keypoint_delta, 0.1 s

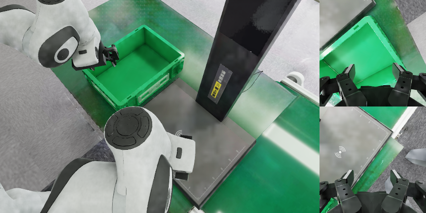R 15 597 143, 18 98 7, -16 10 -98, 68. L -202 595 496, 7 97 22, -98 10 -15, 68. Camera 871, 0 88 48, 100 0 0

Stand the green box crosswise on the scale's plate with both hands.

R473515546497500502515499500 L501516542509497515502499494
